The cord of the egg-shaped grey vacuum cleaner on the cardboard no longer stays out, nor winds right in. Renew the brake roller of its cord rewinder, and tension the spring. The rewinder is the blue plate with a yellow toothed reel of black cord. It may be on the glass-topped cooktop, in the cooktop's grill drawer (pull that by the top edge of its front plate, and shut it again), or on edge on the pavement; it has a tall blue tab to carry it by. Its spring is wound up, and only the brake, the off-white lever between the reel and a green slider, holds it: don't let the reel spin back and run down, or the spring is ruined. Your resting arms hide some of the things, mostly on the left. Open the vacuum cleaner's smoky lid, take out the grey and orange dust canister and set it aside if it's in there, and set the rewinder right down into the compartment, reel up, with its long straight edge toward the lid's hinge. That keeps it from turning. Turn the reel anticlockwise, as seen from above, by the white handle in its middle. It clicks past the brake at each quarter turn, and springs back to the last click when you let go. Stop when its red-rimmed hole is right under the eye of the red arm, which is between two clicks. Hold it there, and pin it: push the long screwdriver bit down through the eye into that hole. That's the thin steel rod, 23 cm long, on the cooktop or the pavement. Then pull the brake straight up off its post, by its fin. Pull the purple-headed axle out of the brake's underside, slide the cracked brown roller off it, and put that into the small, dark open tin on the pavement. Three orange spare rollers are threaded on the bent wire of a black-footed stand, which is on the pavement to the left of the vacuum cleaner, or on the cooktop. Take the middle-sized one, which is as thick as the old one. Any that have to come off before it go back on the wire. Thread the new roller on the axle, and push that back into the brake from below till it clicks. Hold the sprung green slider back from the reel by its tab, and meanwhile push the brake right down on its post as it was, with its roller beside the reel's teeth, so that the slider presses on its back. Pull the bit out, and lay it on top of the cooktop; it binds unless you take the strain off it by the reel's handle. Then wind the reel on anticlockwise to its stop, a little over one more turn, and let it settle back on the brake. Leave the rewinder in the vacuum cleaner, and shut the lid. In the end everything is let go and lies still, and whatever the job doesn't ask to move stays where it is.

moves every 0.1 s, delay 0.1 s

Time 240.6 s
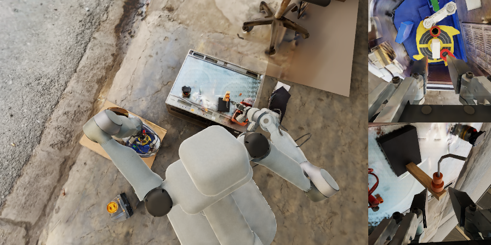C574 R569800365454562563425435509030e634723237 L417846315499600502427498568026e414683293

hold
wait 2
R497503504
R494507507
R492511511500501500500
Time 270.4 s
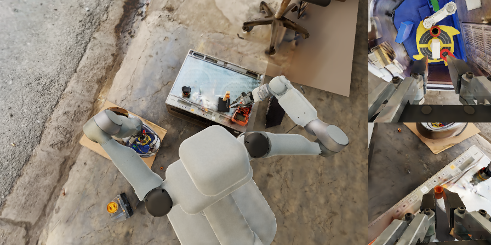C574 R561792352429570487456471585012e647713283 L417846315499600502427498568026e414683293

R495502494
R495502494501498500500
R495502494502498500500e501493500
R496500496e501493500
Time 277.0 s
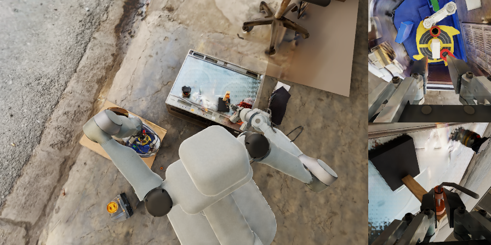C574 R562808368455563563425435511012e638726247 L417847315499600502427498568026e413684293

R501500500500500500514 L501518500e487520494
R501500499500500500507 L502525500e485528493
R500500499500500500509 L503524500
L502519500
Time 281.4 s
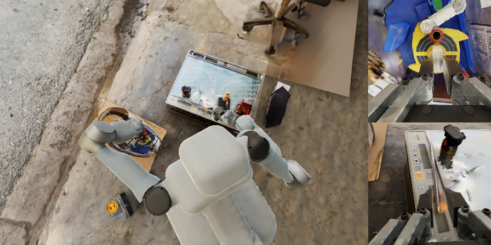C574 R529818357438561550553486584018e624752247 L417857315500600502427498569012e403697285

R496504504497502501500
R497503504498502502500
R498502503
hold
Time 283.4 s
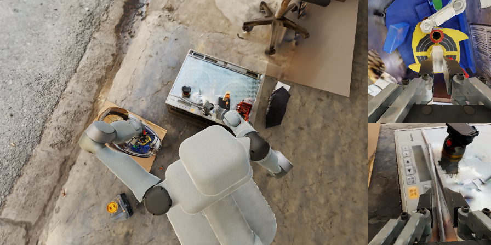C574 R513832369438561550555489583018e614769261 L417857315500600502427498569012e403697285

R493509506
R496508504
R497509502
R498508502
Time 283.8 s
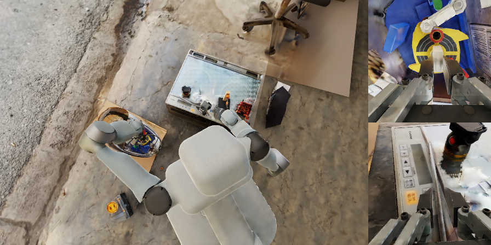C574 R511835371438561549555489583018e612771264 L417857315500600502427498569012e403697285

R499506502
R500504501
R499505501
R499505501
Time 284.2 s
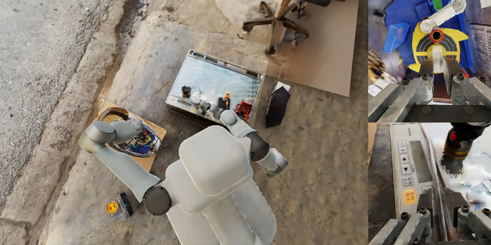C574 R511837371438561549555489583018e611772265 L417857315500600502427498569012e403697285

R499505501
R500503501500500499482
R500501501500499499482
R500500501500500500491
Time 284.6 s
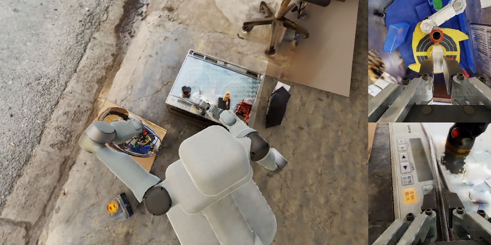C574 R511838372438561549555489583006e611772265 L417857315500600502427498569012e403697285

R501501500500500500495
R500500499500500500495
R501500499500500500495
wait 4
R500494500 L500500500500482500500
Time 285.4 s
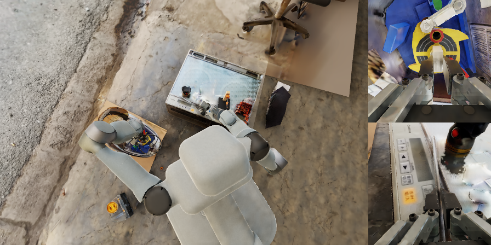C574 R511838371438561549555489583006e611772265 L417857315500600502424498564012e401699283

R500487500 L500500500500465500500
R498474501 L500501501500461500500
R498465501 L500501501500461500500e492508490
R492464499498502502495 L500501501500461500500e496505494
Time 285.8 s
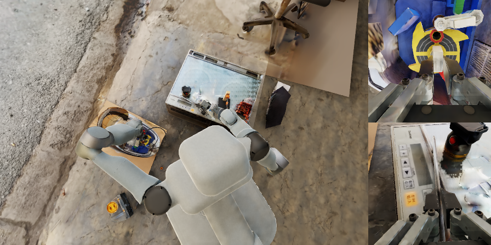C574 R511829371439562549556490582006e611772264 L418857314498600501401498512012e397702278

R488469497495505504495 L499500501500461501500
R480475495492508506495 L499500501500460500500
R477479494490511507495 L499501501500461500500
R472481492489512508495 L499501501500461500500e496505494
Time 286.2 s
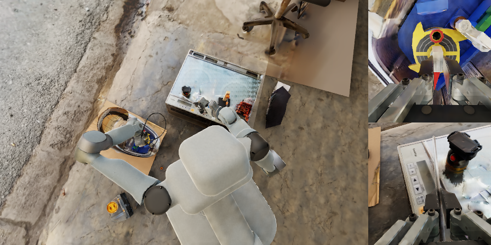C574 R505822368440564548565504575006e610773266 L419857313498600500408498461012e395704274

R472484490489511507495 L499501501500460500500e498503496
R472488487488510506495e518492549 L499500501500461501500
R470487485488509507495e498504532 L499500501500461501500
R471486489488509507495 L499500500500461500500
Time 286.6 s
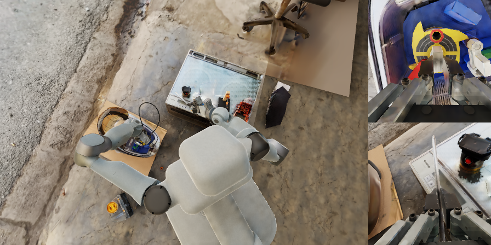C574 R493816363442568546577526558006e611773279 L421857314498600498453498412012e393707271

R471486490488510507495 L499501500500460500500e497505493
R471486490487510507495e472518508 L499501500500460500500e498503496
R471486489487510507495e469518506 L499500500500462500500
R471485492487510507495 L499500500500471497500
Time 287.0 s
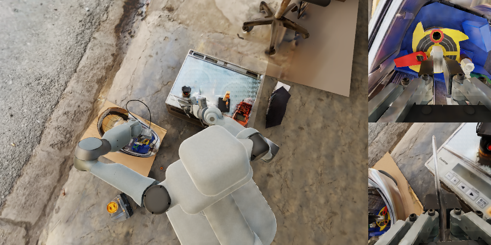C574 R484812359443571541581541541006e602779281 L421857314499600498504498400012e391710267

R471487490486509508495 L500501500501479494500
R473488491486509508495e469513505 L499501500501481493500e496498491
R474491491486510507495e475509513 L499501500502482493500e497495494
R473491491486509505495 L498501500502484493500
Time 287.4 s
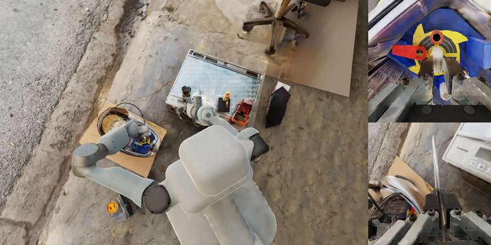C574 R473808354441573534581556518006e588785281 L422857315509600501532498405012e388712260

R472492489485508506495 L499501500503483493500
R472492490485509506495e474506514 L498501500503482494500
R474494490484509505495e480503520 L498501499503482494500e496498488
R474494490485507505495 L499501499504482494500e496495490
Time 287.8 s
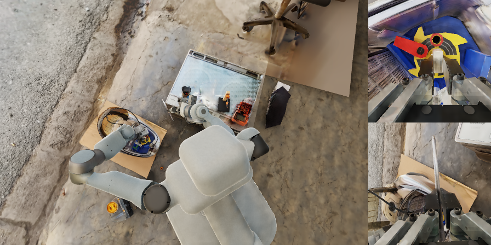C574 R462805348439576524577564493006e575788284 L422857316518598509556497417012e386713253

R473494489484507505495 L498500499504483495500
R474496489483508504495e476501515 L498500499505482495500
R473497490484508503495e482500521 L499501499505482495500
R474499489485507502495 L500501498505482495500e498497491
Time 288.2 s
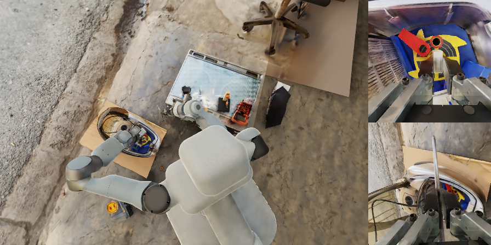C574 R451803343437577512571563469006e565789288 L422856317521596521575498434012e384713247

R473499486483507502495 L500501498505482495500e498494496
R474500487483508501495e479498515 L500501497505484496500
R474501489483508501495e485497520 L500501497506483496500
R474503488484506500495 L501501497506482497500e499501493
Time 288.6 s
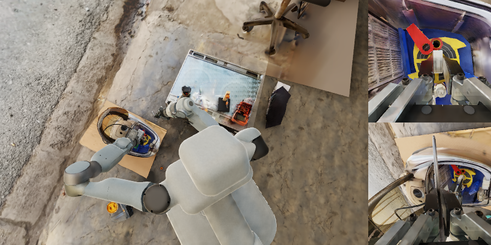C574 R439803337436577499564553444006e555788293 L421856318518591537592498460012e383713242

R474504486483507499495 L501501497506482497500e500499500
R474505486483508498495e482495519 L501502497506484498500
R475506486483507497495e488493528 L501502497506483498500
R476508488484506495495 L501501497507482498500
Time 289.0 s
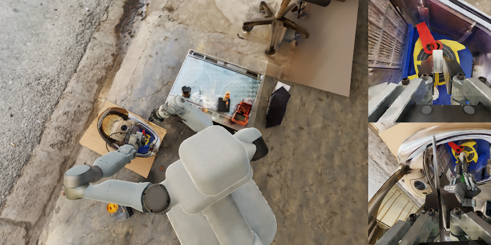C574 R429805331438577486558533426006e548786300 L420855319509586550599498485012e383715241

R476509488485506494495 L501501497507483499500e502506509
R476510485485506493495e485488530 L501502497506483499500e503505518
R477512486485506492495e486486534 L502502497506484500500
R482517490488505492495 L502502497504491500500
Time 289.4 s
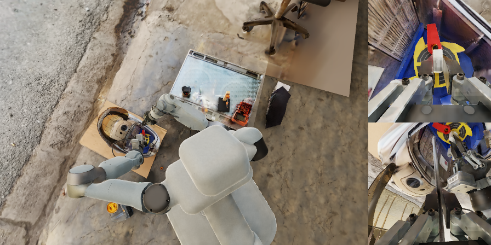C574 R420808325442577474553512416006e543783308 L419855319497581559600498508012e384718243

R485520493490504493495 L503502497e503497518
R491513495494502496495e497492517 L502502498e503492524
R497513500e504495514 L502502497
R499516502500500499495 L502502497
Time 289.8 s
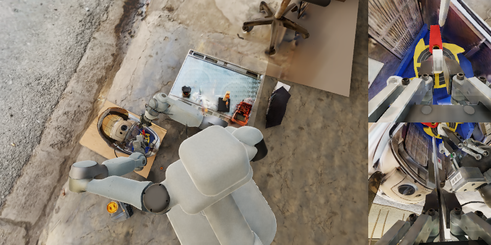C574 R416814323446578469551501414006e540780314 L420855319495580560599498510012e385718248

R499517499 L502502498e504494519
R498513499 L502502498e505492526
R498507498e505496510 L502502498
R499506499e506496512 L502502498
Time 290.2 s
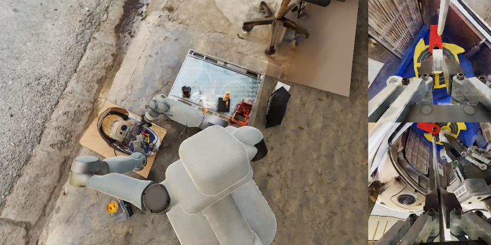C574 R416820323446578468551500414006e541780316 L420855319495580560599498510012e386716253

R501507503 L502502498
R500506501 L502502498e505494518
R499506500 L502502498e506494520
R500507500 L502501498
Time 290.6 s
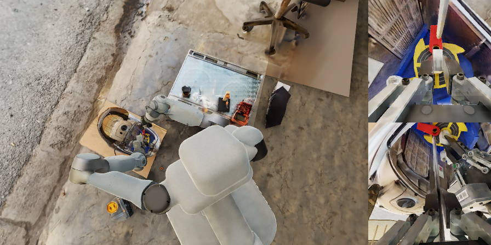C574 R416822323446578469551500414006e542779317 L419855319495580560599498511012e387715255

R499506499 L502501498
R499504499 L502501498
L502501498
L502501498e503497509
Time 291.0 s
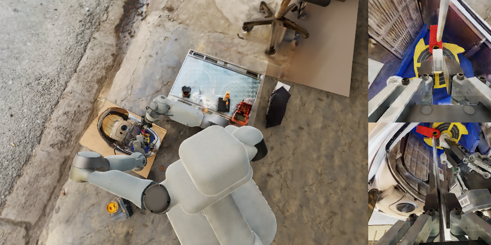C574 R416824323447578469551500414006e542780317 L419855319495580560599498511012e387715257

L502501498e503497509
L502501498
L502501498
L502501498
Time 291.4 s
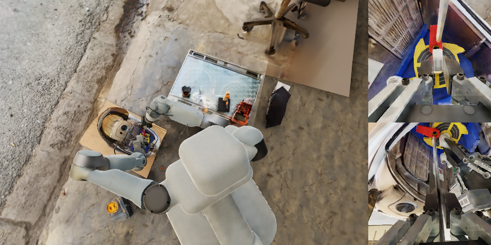C574 R416824323446578469551500414006e542780317 L419855319495580560599498511012e388714258

L502501498
L502501498
L502501498
L502501498
L502501498
L502501498
L502501498
R500501499 L501501498499499500500
R499502497 L501501498499497500500
R499502496 L502501498
R499503496 L502501498
R500505498 L502501498
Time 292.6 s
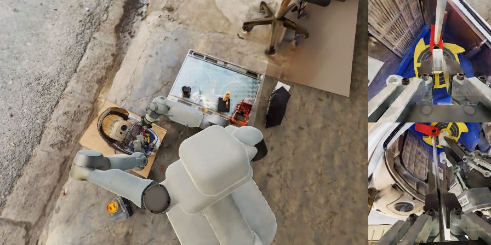C574 R415824322446578469551500414006e542780316 L419855319494580559599498513012e388715258

R501507499 L502501498
R501507499 L502501498
R501506499 L502501498
R501506499 L502501498e503498508
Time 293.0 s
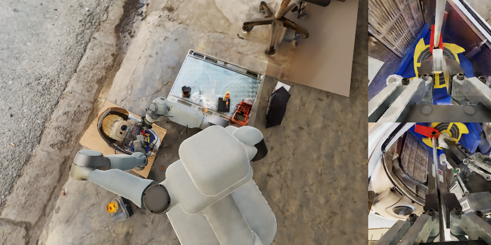C574 R415826322446578469551500414006e542780315 L419855319493580559599498514012e388714259

R501506500 L502501498e503498508
R501506500 L502501498
R500506499 L502501498
R500505499 L502501498
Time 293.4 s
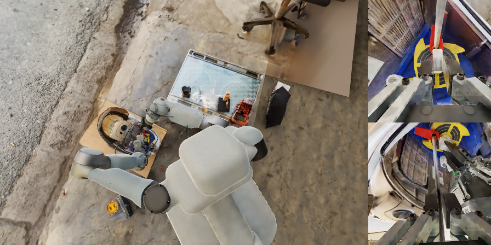C574 R415829322446578469551500414006e542781315 L419855319493580559599498514012e388714260

R501502499 L502501498
L502501498
L502501498
L502501498
L502501498
L502501498
L502501498
L502501498
L502501498
L502501498
L502501498
L502501498
R500503500 L502501498
R500505500 L502501498
R500509501 L502501498
